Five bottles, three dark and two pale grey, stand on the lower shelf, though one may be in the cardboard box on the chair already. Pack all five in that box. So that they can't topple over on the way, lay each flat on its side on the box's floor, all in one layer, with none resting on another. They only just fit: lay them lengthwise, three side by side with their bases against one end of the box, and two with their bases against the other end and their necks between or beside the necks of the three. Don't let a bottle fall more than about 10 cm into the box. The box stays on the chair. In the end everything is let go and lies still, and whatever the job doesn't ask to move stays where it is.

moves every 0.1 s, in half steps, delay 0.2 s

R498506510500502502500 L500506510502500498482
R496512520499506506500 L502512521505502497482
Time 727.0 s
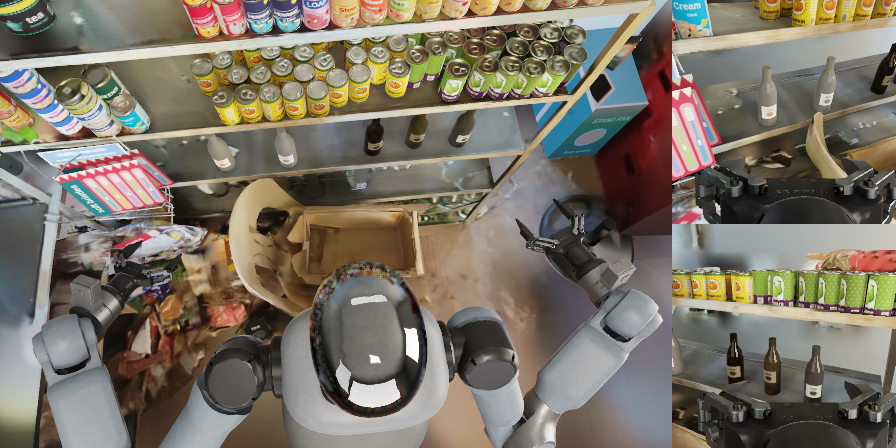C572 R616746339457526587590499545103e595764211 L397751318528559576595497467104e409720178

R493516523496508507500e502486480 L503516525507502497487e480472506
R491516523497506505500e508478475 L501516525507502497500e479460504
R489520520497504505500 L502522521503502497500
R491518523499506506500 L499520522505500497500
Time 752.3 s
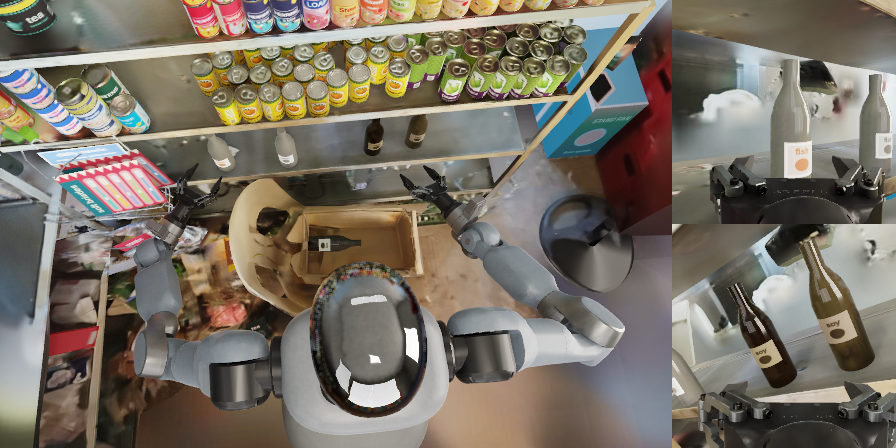C572 R557801394439513579576539552103e635746264 L404799391550494586586500450087e401764253

R550494554531486488500
R550500552527488488500
R543500546523490491500
R535500538518492492500e462530541
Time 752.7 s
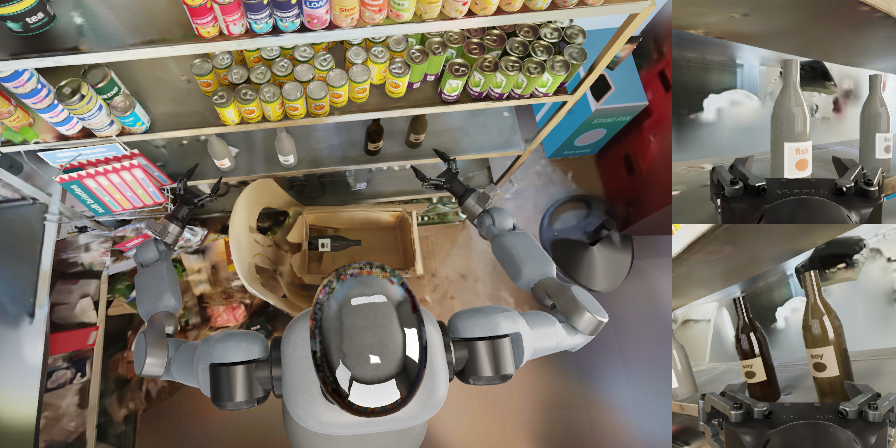C572 R564799403431501572571520568103e629751272 L404799391550494586586500450087e401764253

R522502523511496496500e473524523
R522498521509498498500
R516498520509496496500
R516496522511496496500
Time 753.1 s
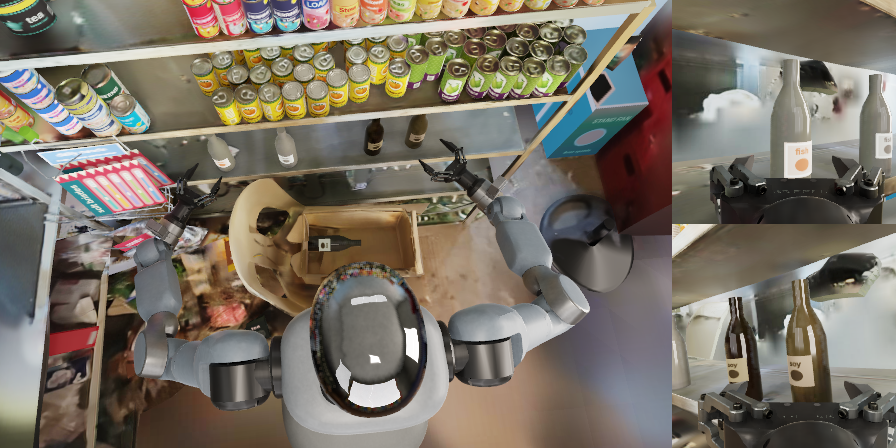C572 R569800407427497568568510573103e624755279 L404799391550494586586500450087e401764253

R513498517509496498500
R512502513505498497500
R512500513505498497500e479514514
R506498510506498499500e474516515
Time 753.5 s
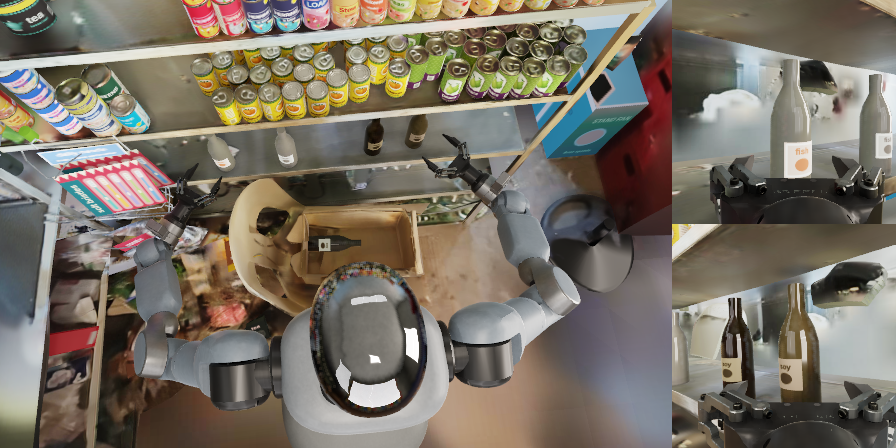C572 R572799410425495565565503576103e620757284 L404799391550494586586500450087e401764253

R509496514506500501500
R510498512506498499500
R508496510
R505496507
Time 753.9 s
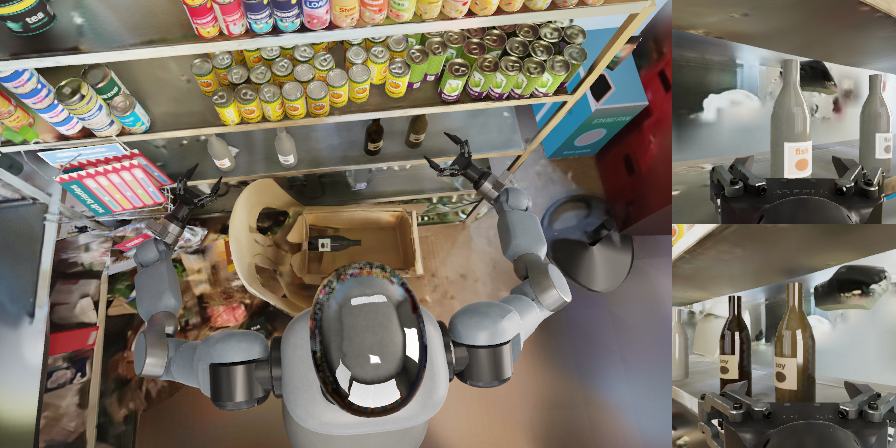C572 R572799412423493564564500577103e617759286 L404799391550494586586500450087e401764253

R502496502
R502496502
R500496502
R502496502
R502496502
R500496502
R500496502
R502496502
R502496502
R500496502
R500494502
R500496502
R502496502
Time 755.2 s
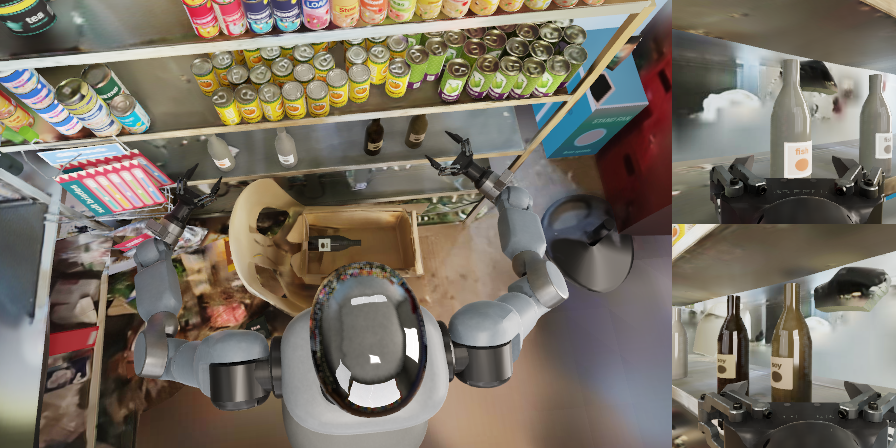C572 R573799412423493564564500577103e616759288 L404799391550494586586500450087e401764253

R502496502
R502496502
R502498502
R502498502
R502496502
R500494502
R500496502
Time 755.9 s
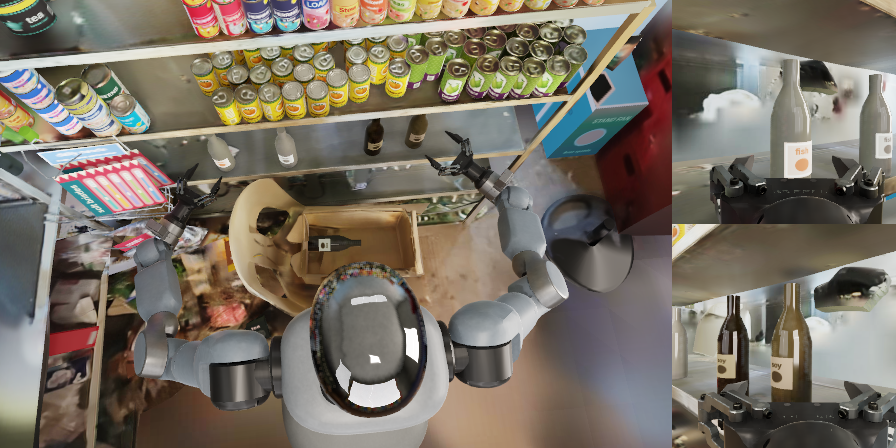C572 R573799412423493564564500577103e616759288 L404799391550494586586500450087e401764253

R502496502
R502496502
R502498502
R481496520
R464492535
R460490532
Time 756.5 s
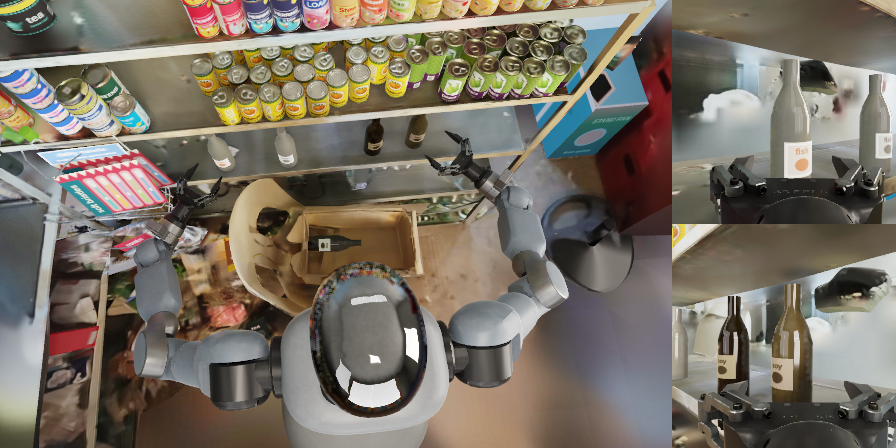C572 R571799414424493564564500577103e615759289 L404799391550494586586500450087e401764253

R470494524
R478498524
R479496520
R482496517e480512506
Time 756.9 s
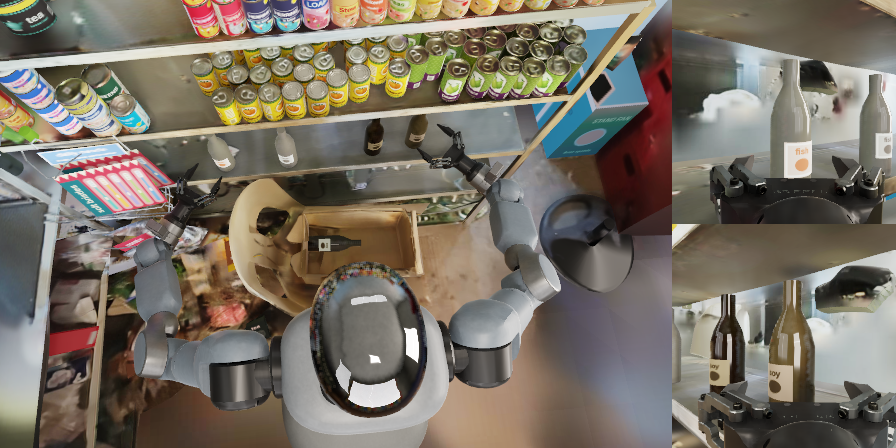C572 R565798419423493564564500577103e612760293 L404799391550494586586500450087e401764253

R485498513e481512504
R487494513
R490498510
R492496510
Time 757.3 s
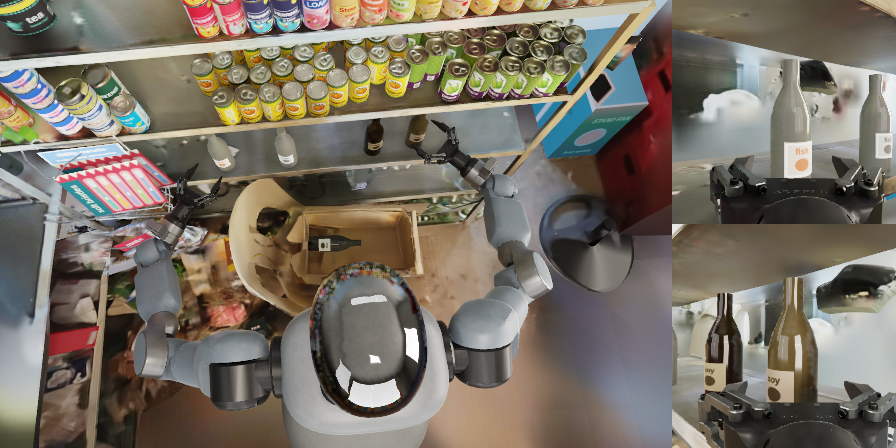C572 R562798421423493564564500577103e609761295 L404799391550494586586500450087e401764253

R494496507
R494498507498500500471
R492500508498500500471
R490496508500500500479e487508505
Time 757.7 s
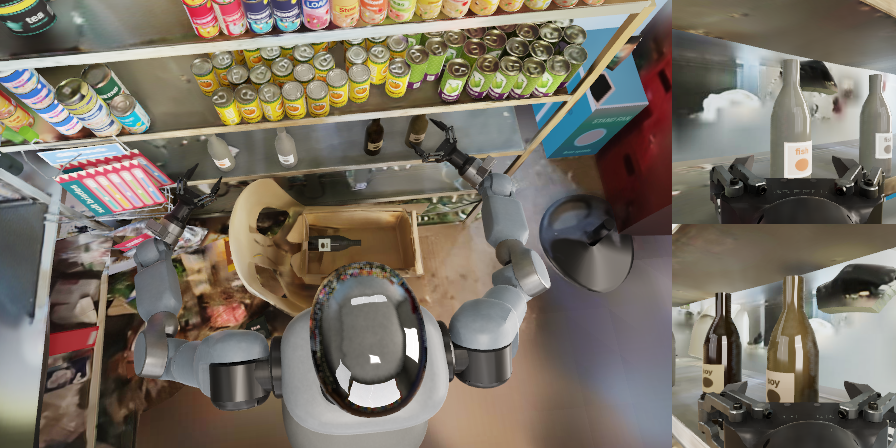C572 R561798423424493564564500577096e608761295 L404799391550494586586500450087e401764253

R492496507502500500495e485508503
R497496503502500502460
R500500500500500502460
R500496502500500502460
